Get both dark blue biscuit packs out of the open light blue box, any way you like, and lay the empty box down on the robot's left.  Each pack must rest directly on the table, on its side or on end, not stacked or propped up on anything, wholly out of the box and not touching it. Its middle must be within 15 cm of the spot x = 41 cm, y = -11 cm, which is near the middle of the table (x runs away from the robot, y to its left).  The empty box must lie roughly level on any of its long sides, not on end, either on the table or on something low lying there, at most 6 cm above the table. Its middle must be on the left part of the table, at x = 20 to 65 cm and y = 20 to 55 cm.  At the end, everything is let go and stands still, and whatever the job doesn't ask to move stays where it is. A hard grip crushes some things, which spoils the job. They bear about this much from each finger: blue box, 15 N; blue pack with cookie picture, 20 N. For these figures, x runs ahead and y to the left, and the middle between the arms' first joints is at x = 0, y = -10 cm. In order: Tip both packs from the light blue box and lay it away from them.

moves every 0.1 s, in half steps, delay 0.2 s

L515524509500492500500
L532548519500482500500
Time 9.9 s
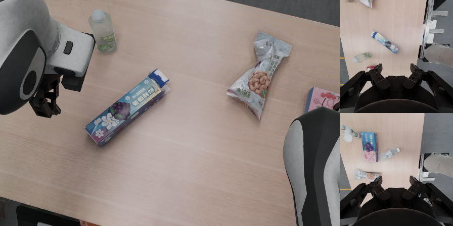C572 R571691292498600499473498404085e542606179 L449691324501600499479499402085e421606210

L546572526500474500500
L540568521498478500500
L542576520496474499500
L545580524496470499500
L550588526498466499500
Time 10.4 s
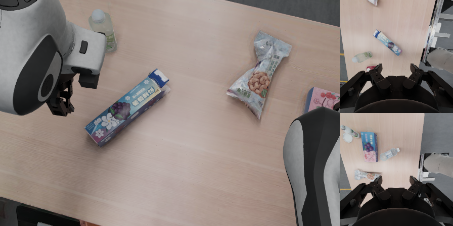C572 R571691292498600499473498404085e542606179 L453696327501600501486501401085e423604214

L538572519498474499500
L538576519496472499500
L538578521498466499500
L541584525498462499500
L543594524498458500500
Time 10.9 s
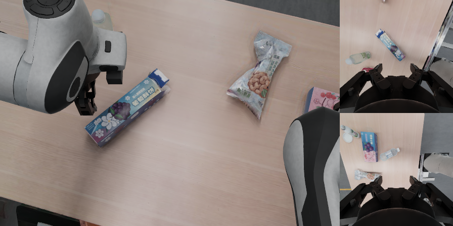C572 R571691292498600499473498404085e542606179 L461709331501600500503500400085e427600226

L543602524496456499500
L538592521496460499500
L536594522496456499500
L535592522498454499500
L530576521498460499500
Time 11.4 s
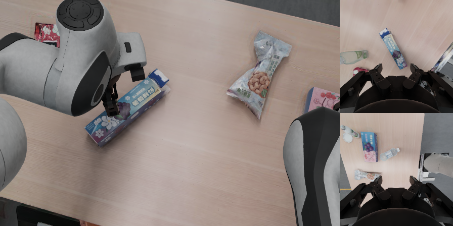C572 R571691292498600499473498404085e542606179 L468724335500600501525501403085e433598241

L526572520498462500500
L519566518498464500500
L515560519499466502500
L510550516499474502500
L507544513499476502500
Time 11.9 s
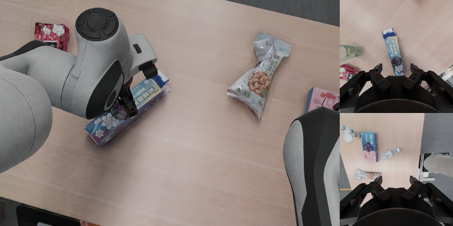C572 R571691292498600499473498404085e542606179 L473736337501600501547500412085e436599254

L507540511499478502500
L504536509500480502500
L504534507500482502500
L504532507500482500500
L504532507498484500500
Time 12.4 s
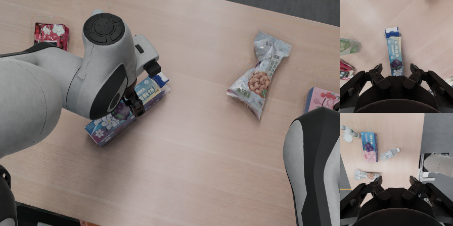C572 R571691292498600499473498404085e542606179 L474741338500600501558500419085e438600260

L503530505499484502500
L501526506499488502500
L501520506500492502500
L501516506
L501512506
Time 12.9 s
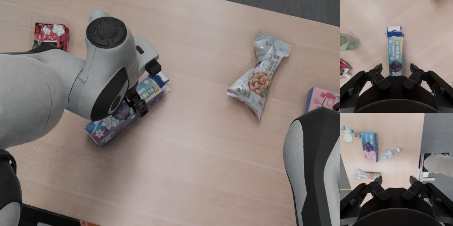C572 R571691292498600499473498404085e542606179 L474745338500600500565500424085e439601264

L499512504
L499510504
L499512504
L499512504
L499512504
L499512504
L499512504
L501510504
L501508504
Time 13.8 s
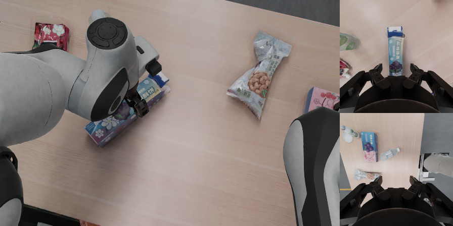C572 R571691292498600499473498404085e542606179 L474746339500600501566501425085e439601265

L502504501
hold
hold
hold
hold
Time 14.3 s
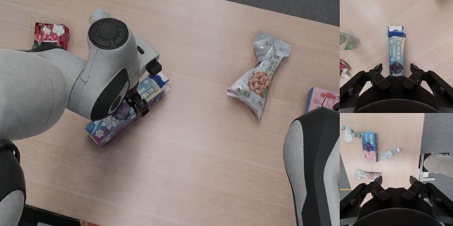C572 R571691292498600499473498404085e542606179 L474747339500600501567501426085e439602267

L500524502
L500546502
L499562502
L498560500
L497554503
L497544505
L498534507
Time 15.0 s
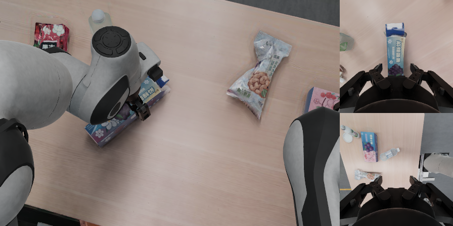C572 R571691292498600499473498404085e542606179 L475754339500600501566501425085e440604273

L498528507
L499524504
L499522504
L500522502
L500520502
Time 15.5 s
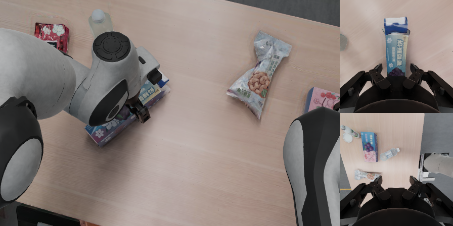C572 R571691292498600499473498404085e542606179 L474760339500600501567500426085e441607279

L500516502
L500512502
L499508504500500500468
L499504504500500502468
L499502502500500502472
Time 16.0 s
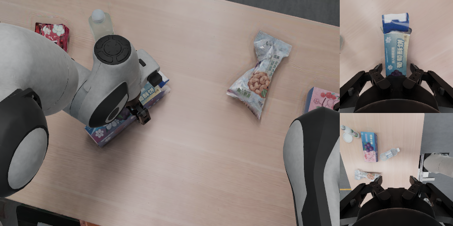C572 R571691292498600499473498404085e542606179 L474763339500600500567500426083e441608282

L499500502500500502482
L499500502500500502492
hold
hold
hold
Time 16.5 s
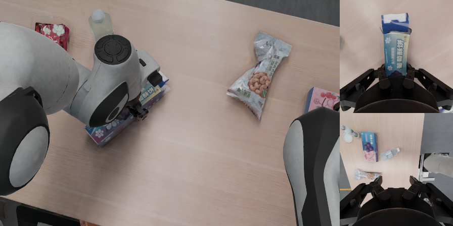C572 R571691292498600499473498404085e542606179 L475763339500600500567500426054e441609283

hold
hold
hold
hold
hold
hold
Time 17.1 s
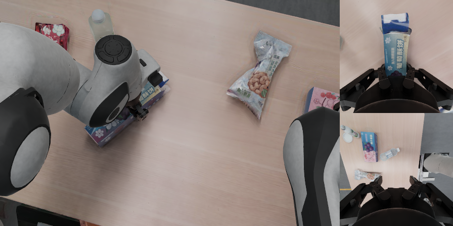C572 R571691292498600499473498404085e542606179 L475763339500600500567500426054e442609282

hold
hold
L502484500500502500500
L505468495498506500500
L521448484495520505500
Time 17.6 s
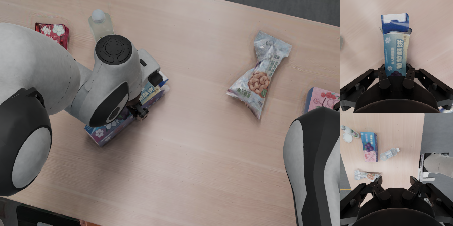C572 R571691292498600499473498404085e542606179 L474763340500600501567501426054e442609282

L536430470492536508500
L548426463491546513500
L554428460491550515500
L554438460490552517500
L552448460490554519500
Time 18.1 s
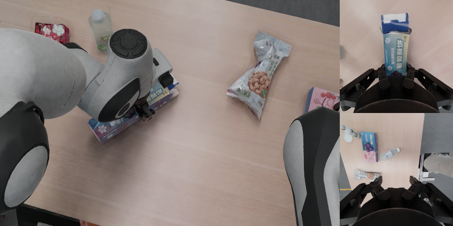C572 R571691292498600499473498404085e542606179 L479758338497600498558501418054e442607279

L553458464491554521500
L553464466491552523500
L556466467490550527500
L559470471491550529500
L562476474492546533500
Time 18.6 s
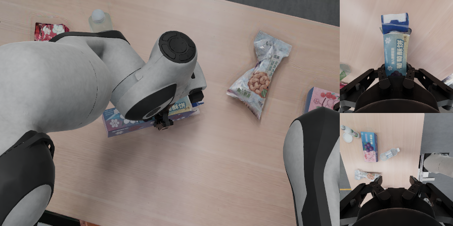C572 R571691292498600499473498404085e542606179 L492750331483598497528502404054e447605273

L556482477492540533500
L545490482493528529500
L536492489493520529500
L529492493495514530500
L525492494495510528500
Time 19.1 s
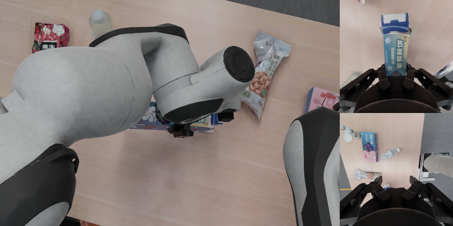C572 R571691292498600499473498404085e542606179 L502746327464593501503503400054e453607274

L525492492496508526500
L523490492496504526500
L519488493497504528500
L519488493497502528500
L521488493497502528500
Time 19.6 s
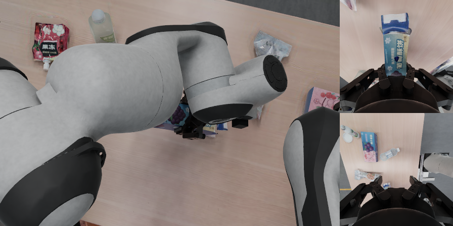C572 R571691292498600499473498404085e542606179 L506745326450587503497502400054e459612278

L517490494497500519500
L511494495497500513500
L505494495496500507500
L499494494497500505500
L499494494
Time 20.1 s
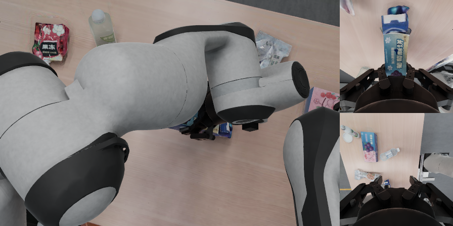C572 R571691292498600499473498404085e542606179 L509744326440580504496502400054e465616281

L498492492
L498492492
L498492492
L498492492
L498492492
L500494492
L500496494
L502498493
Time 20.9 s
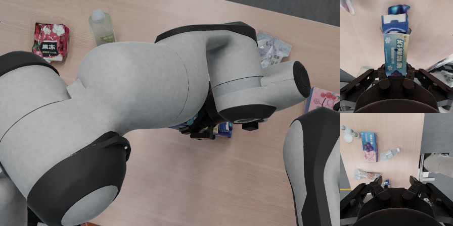C572 R571691292498600499473498404085e542606179 L508744326439579504497502400054e465616281

L502498493
L502498493
L502498493
L503498495
L503500495
L501500496
L501500496
L501500496
L501500496
L501500496
L501500496
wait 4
L487494499
L477488500
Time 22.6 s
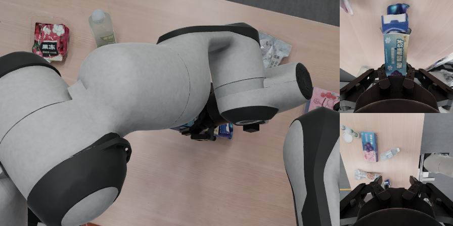C572 R571691292498600499473498404085e542606179 L509743325438579504496502400054e466616281

L463480499
L452472498
L443468496
L438466493
L438474491
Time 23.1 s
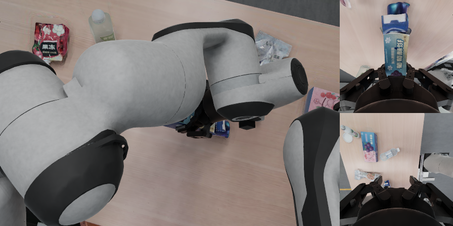C572 R571691292498600499473498404085e542606179 L506743327438578503496500400054e465616281

L437486489
L442504490
L444520491
L449526494503502495500
L452526498503502495500
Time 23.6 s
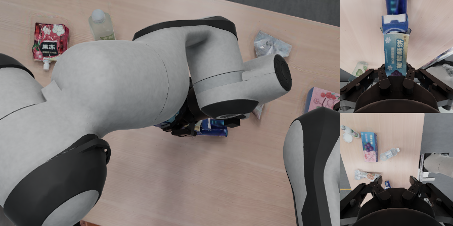C572 R571691292498600499473498404085e542606179 L497741326437577501497499400054e460612279

L459518500505504495500
L464508505505504495500
L467500506507506496500
L467494506507506496500
L460484506507506496500
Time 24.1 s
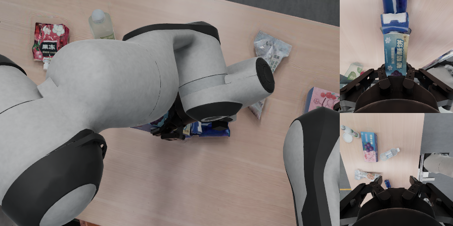C572 R571691292498600499473498404085e542606179 L491745325437578499499497400054e458612279

L452476506507506496500
L444468506507506496500
L440462507507506496500
L437460506507506496500
L437460504507506494500
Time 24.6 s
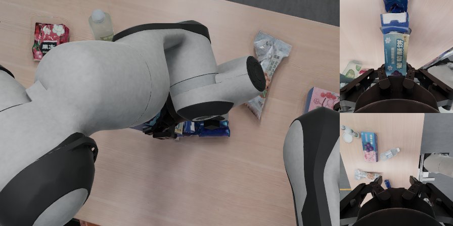C572 R571691292498600499473498404085e542606179 L486743326437578499498497400054e456610277

L436464502507506494500
L435466502507504494500
L430472501507504494500
L428476500507504494500
L415488499506504490500
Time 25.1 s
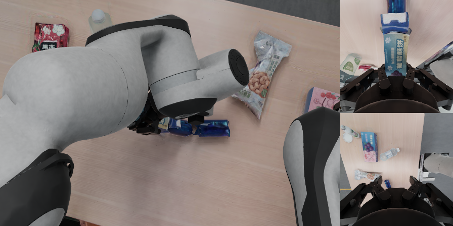C572 R571691292498600499473498404085e542606179 L477738327437578500498498400054e451606271

L403496500506504484500
L419498500507506486500
L422506501506506474500
L428514502505506464500
L426524502505504455500
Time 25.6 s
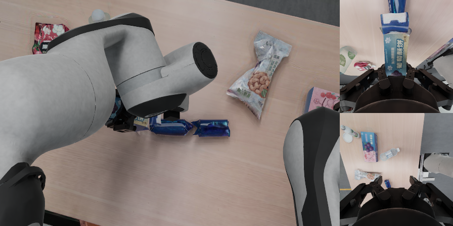C572 R571691292498600499473498404085e542606179 L465737328440580499499497400054e445602266

L419530500506502451500
L420538495503500448500
L424542494503500448500
L428550493503500448500
L433554496504500450500
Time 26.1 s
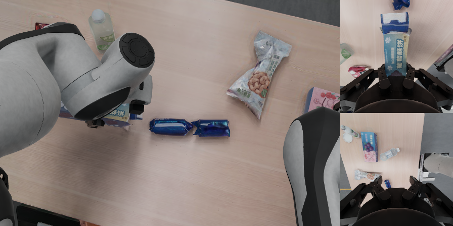C572 R571691292498600499473498404085e542606179 L451743332463593499497498400054e437600260

L453542493505500462500
L460546496504500468500
L468548498503500472500
L471550501504500474500
L469548502505500478500
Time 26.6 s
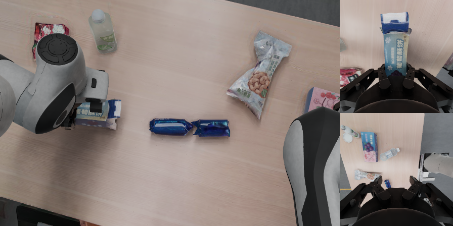C572 R571691292498600499473498404085e542606179 L440751333488599499497498400054e432600263

L473540501504500484500
L475532498504500491500
L481524497505500495500
L485520500505500497500
L486518502
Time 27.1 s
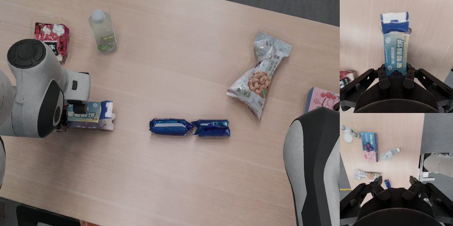C572 R571691292498600499473498404085e542606179 L435758333499600498497498400054e432602270

L488514501
L486516502
L486516503
L488514503
L493510504
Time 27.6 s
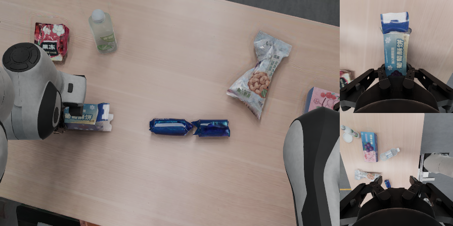C572 R571691292498600499473498404085e542606179 L433761333500600498496498400054e431604274

L495506503
L497502503
L497502503
L497500503
L497500503
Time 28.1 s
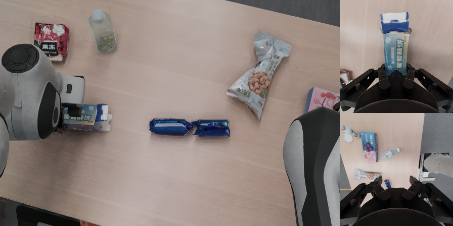C572 R571691292498600499473498404085e542606179 L432762333500600498496498400054e431604276

L497500503
L497502503
L496502501
hold
L498502499
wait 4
L497500497
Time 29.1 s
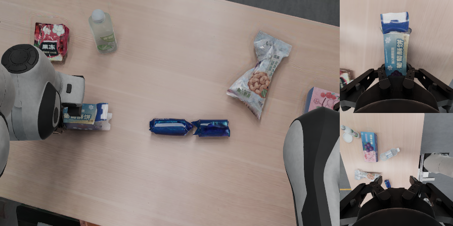C572 R571691292498600499473498404085e542606179 L432762333501600499496499400054e431604276

L499500494
L499500494
L499500494
L499500496
L499498496
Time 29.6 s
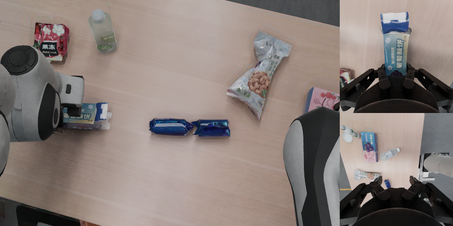C572 R571691292498600499473498404085e542606179 L431763334501600500497500400054e431605276

L501498496
L501498496
L501498496
L501498496
L499498496500500502531
L499498496500500502531
L499498496500500502528
L500498498500500500519
L500498498500500500510
hold
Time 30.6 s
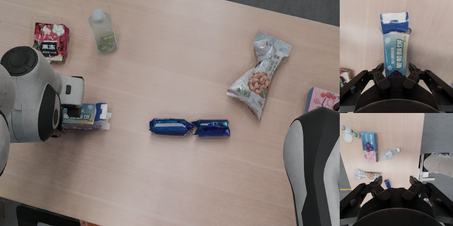C572 R571691292498600499473498404085e542606179 L431763333501600500497500400080e431604276

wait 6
L500472498
L500448500
L500404498
L499366496
L498344492
L499336490
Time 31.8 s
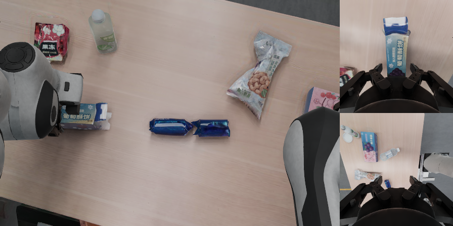C572 R571691292498600499473498404085e542606179 L431758334501600500496500400085e431603270

L498378486
L496424484
L494466483499496504500
L492492484497496505500
L493500489497496505500
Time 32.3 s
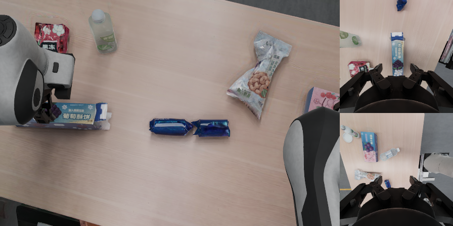C572 R571691292498600499473498404085e542606179 L432736335502600502495502400085e428598246

L494500493
L495498497
L496498499
L496498499
L496498499
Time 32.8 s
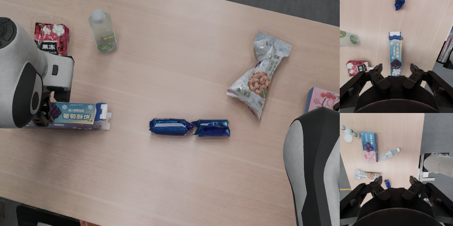C572 R571691292498600499473498404085e542606179 L432735333502600501496501400085e428598243

L496496499
L496496499
L498496499
L498496500
L498496500
L498496500
L498496500
L498496500
L498496500
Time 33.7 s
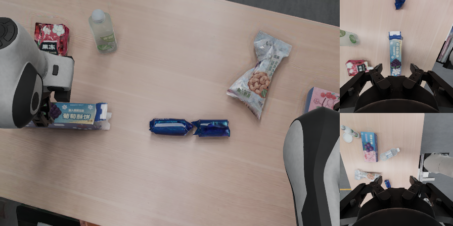C572 R571691292498600499473498404085e542606179 L432735333501600501496501400085e428598243

hold
hold
hold
hold
hold
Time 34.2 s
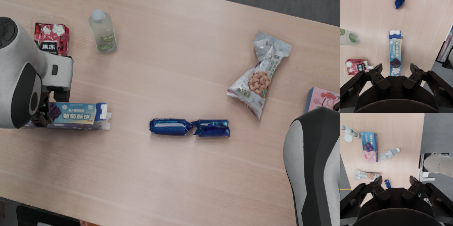C572 R571691292498600499473498404085e542606179 L431735333500600500497500400085e428598243

hold
hold
hold
hold
hold
hold
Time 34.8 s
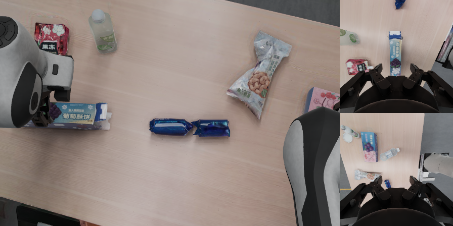C572 R571691292498600499473498404085e542606179 L431735333500600500497500400085e428598243

hold
hold
hold
hold
hold
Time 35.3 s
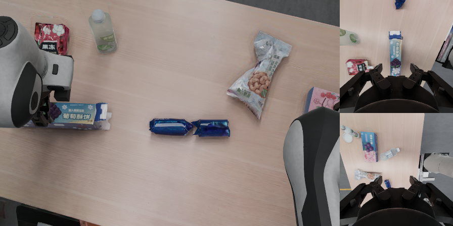C572 R571691292498600499473498404085e542606179 L431735333500600500497500400085e428598243

hold
hold
hold
hold
